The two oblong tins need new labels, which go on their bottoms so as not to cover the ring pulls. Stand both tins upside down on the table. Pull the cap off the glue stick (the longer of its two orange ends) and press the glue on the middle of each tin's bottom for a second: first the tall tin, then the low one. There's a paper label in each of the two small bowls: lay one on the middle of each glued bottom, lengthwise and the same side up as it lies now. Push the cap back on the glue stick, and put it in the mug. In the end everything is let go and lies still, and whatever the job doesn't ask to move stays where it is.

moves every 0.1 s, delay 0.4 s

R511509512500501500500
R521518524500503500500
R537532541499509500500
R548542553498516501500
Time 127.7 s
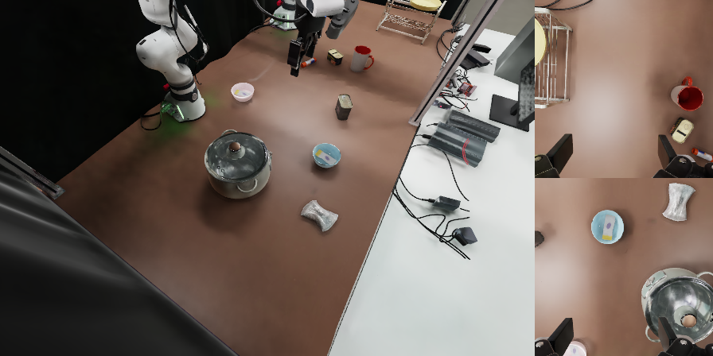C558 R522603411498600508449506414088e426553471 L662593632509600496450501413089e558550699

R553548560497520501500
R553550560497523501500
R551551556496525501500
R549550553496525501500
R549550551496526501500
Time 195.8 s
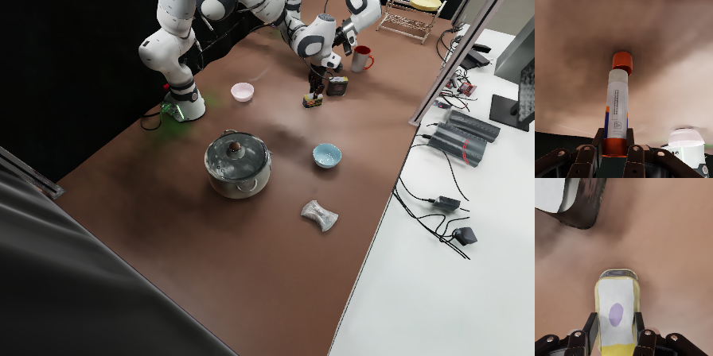C558 R556700504501600500529500404051e457572472 L560688570424565501499501400026e568575657

R465416497 L501512493
R446410494 L501512493
R431413489 L501512494
R429433486497498502500 L501511494
R433452485496498502500 L500508495
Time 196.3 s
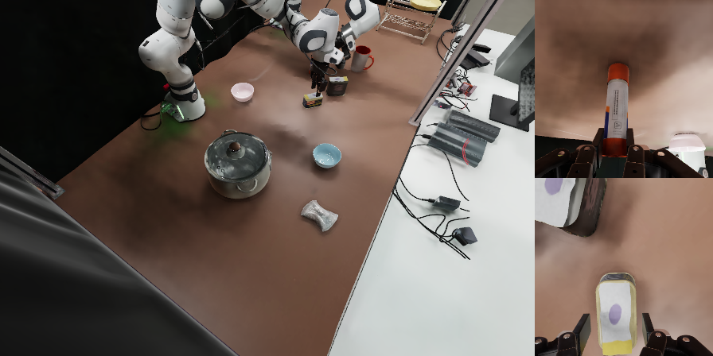C558 R557689504501600501527500404057e452568474 L560692571423564501500501400026e569577656

R448475487496498502500 L500508497
R463491489497498502500 L500508498
R474501491 L501508499
R480505494 L501508499
R484505495 L501491500
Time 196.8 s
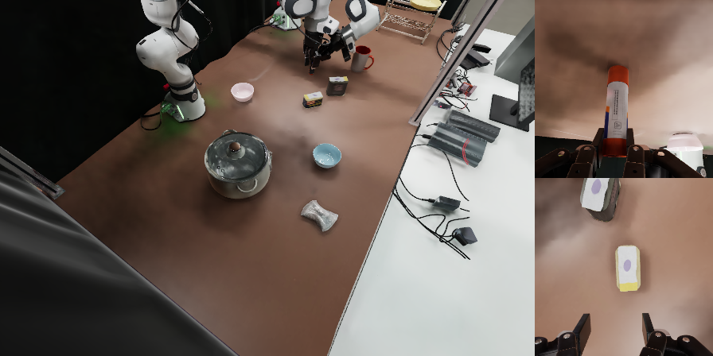C558 R542662504502600500527500404057e433553482 L560693569423563500500501400026e570578655

R486504496 L501475500
R488502497 L514450503501497498490
R492500498 L526426506502493497490
R496498500 L544412514503488496490
R499498500 L559407522504485495490
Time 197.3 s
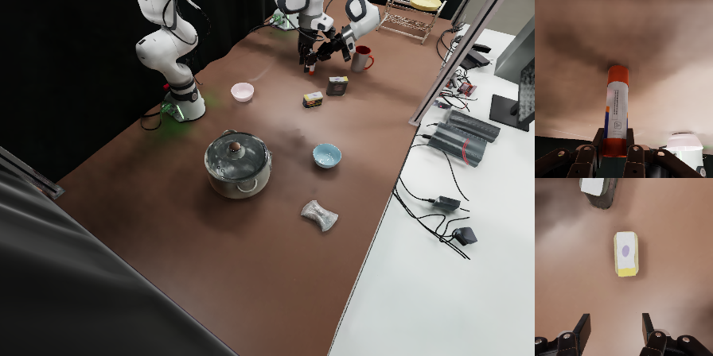C558 R538663502500600499528499404057e427551486 L561693569423563500500500400026e570577656

L570415529505484494490
L574426533506483494490
R502501500 L576438534506483495490
R502501501 L577447533506483496490
R502501501 L579457532506484496490
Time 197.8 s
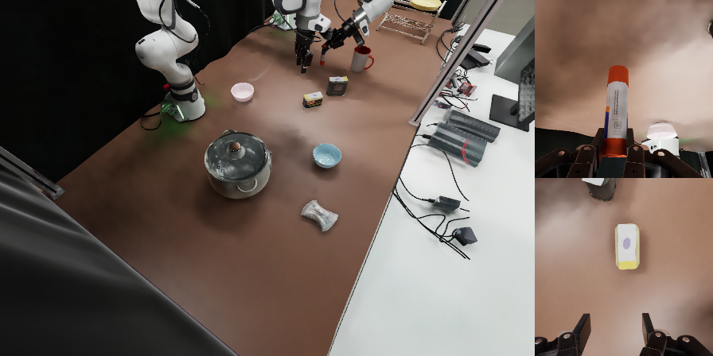C558 R535662502500600498529499404057e425550487 L578670567427567487515498401026e570570664

R502501501 L582465531506484497490
R502501501 L575485528506486497490
R502501501 L568504525506488498490
R502501501 L543520517506492500490
R502501501 L522529510506496501490
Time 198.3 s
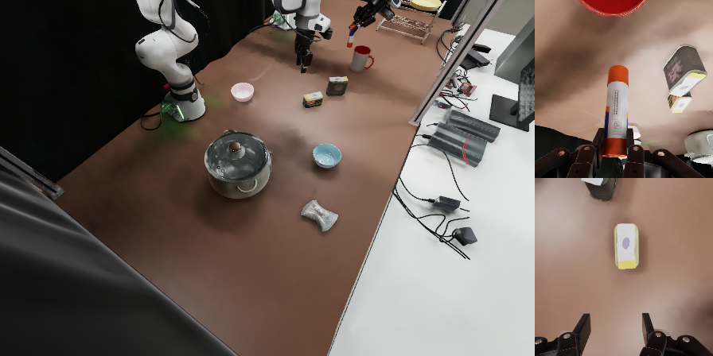C558 R535662501500600498529499404057e425550487 L611653574437572471538497408026e574566673

R502501501 L507520503505499501490
R502501501 L501507500503500500490
R502501501 L500495500
R502501501 L500488500
R502501501 L499487501
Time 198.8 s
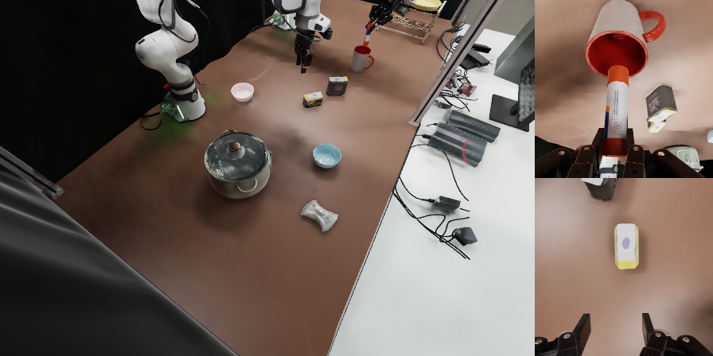C558 R535662501500600498529499404057e425550487 L628661581440573467548500412026e580569673

L499488501
L498490503
L497492504
L497494506
L497497507
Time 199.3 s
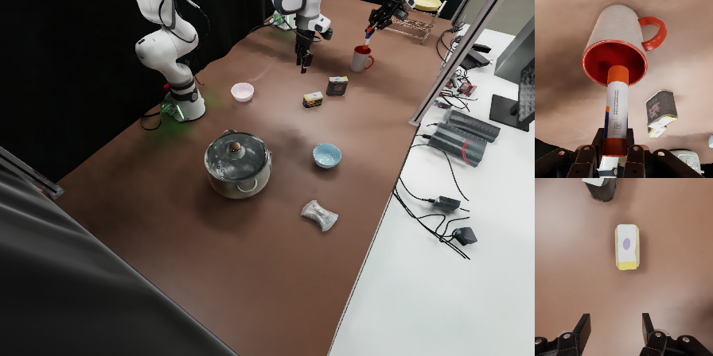C558 R536663502500600499529499404057e425550487 L629662579441573467548500412026e581571672

L497500507
L497501506
L497502504
L497501503
L498501501
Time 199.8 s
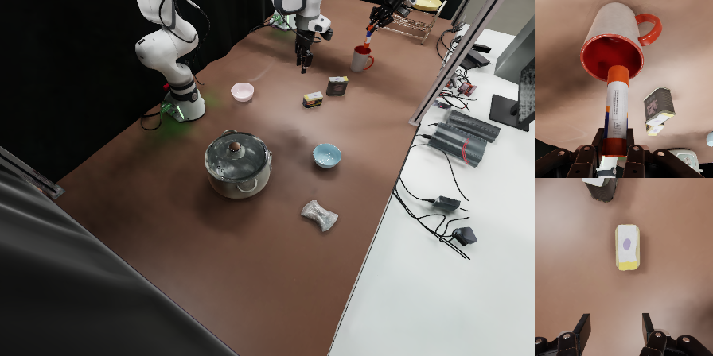C558 R536663502500600499529499404057e425550487 L629659579441574467548500412026e581570672

hold
hold
hold
hold
hold
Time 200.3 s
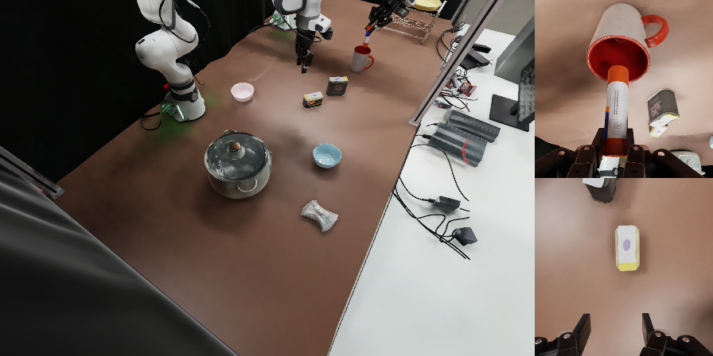C558 R536662502500600499529499404057e425550487 L628660580441574468548501412026e580570672

hold
L501515502
L501530503
L501548502
L504562499
L505563496
L505558493
L505546490497500498490
L505536487496499499490
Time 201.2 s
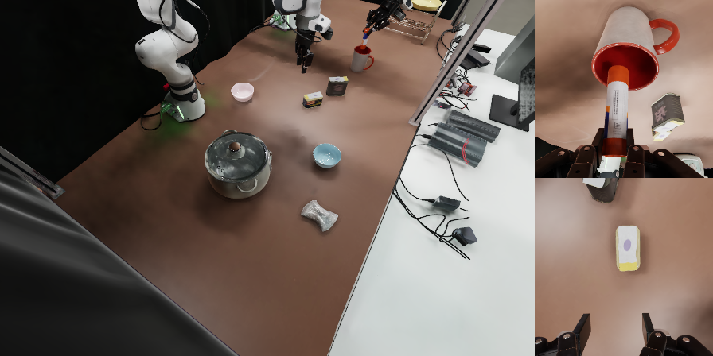C558 R536663502500600499529499404057e425550487 L627668583440574470548503412026e581571671

L505522487496499499490
L505513487495499499490
L505507487495499499490
L505504487495499499490
L504504487495498500514
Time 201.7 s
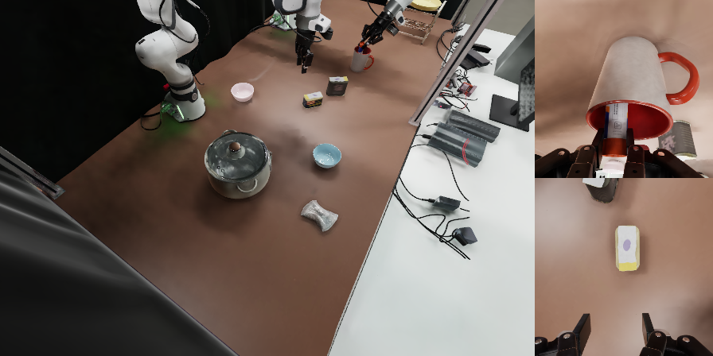C558 R536663502500600499529499404057e425550487 L627685585440575472547505412026e584576668

L504504487495498500514
L503505489496499500514
L503505493498499500507
L508492499
L514478504
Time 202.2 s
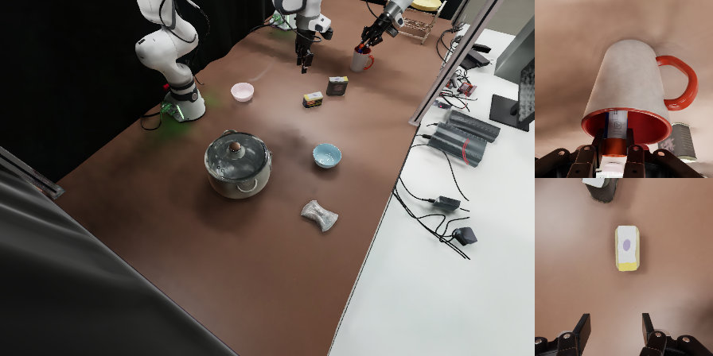C558 R536663502500600499529499404057e425550487 L628685583441575470548502412033e584577667

L518461508
L517448511
L513430514
L511418516503501502500
L508419517504501501500
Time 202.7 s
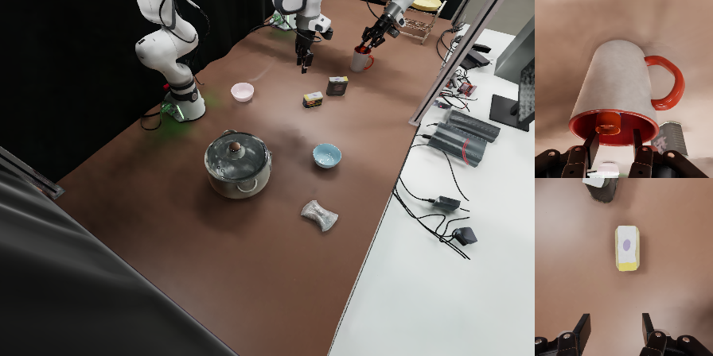C558 R536663502500600499529499404057e425550487 L631684581443575467549499413040e585576668

L506426518505501501500
L503445517506501501500
L501462516506501501500
L499480514506501501500
L498492513507501501500
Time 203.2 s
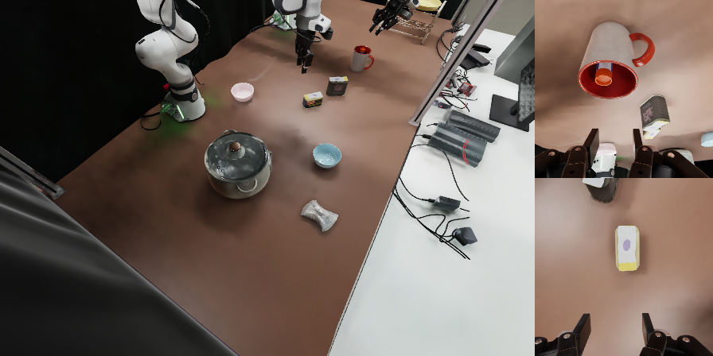C558 R536663502500600499529499404057e425550487 L637657582442573464549496413040e585573673

L497497513507501501500
L497498513507501501500
L498498512506501501500
L498498512506501500500
L499497510505501500500
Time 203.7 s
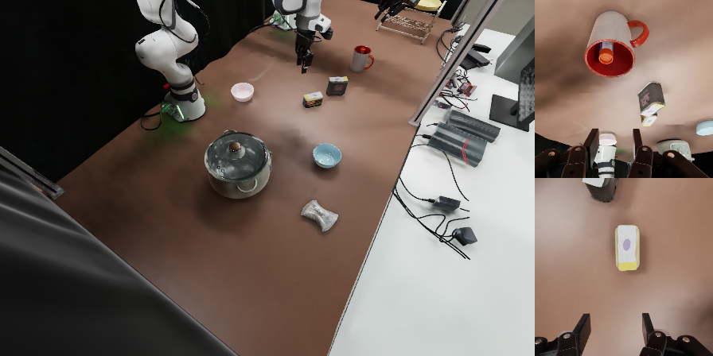C558 R536663502500600499529499404057e425550487 L638649583442573464549496413040e584570675

L500497507503500500500
L500498504
hold
hold
L498500499
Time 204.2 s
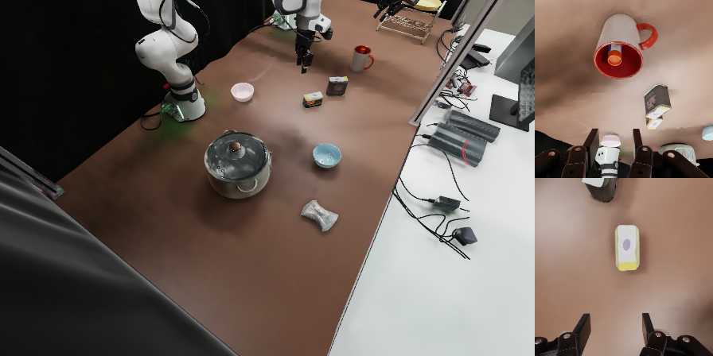C558 R536663502500600499529499404057e425550487 L637648586441574468548500412040e584570675

L498500499
L498500499
hold
hold
hold
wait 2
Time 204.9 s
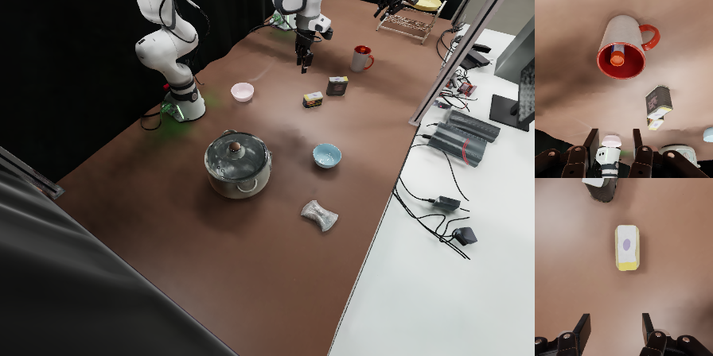C558 R536663502500600499529499404057e425550487 L637648586441574468548501412040e584570675

hold
hold
hold
hold
hold
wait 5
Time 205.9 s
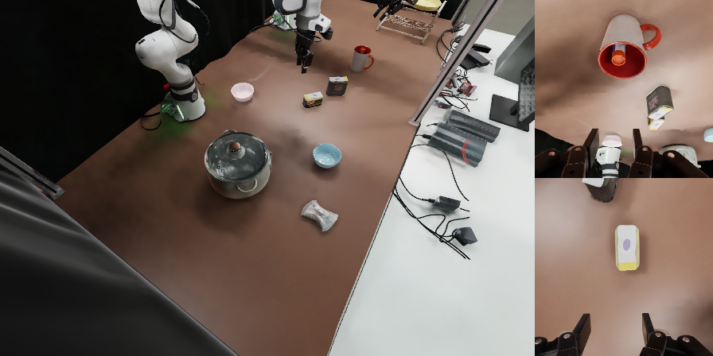C558 R536663502500600499529499404057e425550487 L637648586441574468548501412040e583570675

done
